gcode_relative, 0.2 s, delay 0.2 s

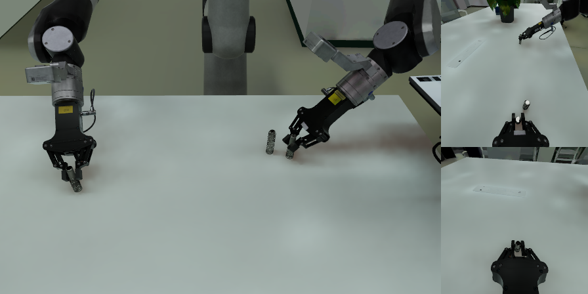R 513 -310 43, 84 14 -53, 17 -99 0, 15. L 436 112 42, 21 -69 -69, -96 -28 -1, 16. Camera 945 -51 508, -73 3 -68, 3 100 1

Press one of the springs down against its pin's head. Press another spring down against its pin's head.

T1 G91 G1 X0.1 Y0.1 Z7.5 A0.0 B0.0 C0.0 S0.0
T2 G91 G1 X-0.4 Y0.0 Z6.7 A0.0 B0.0 C0.0 S0.0
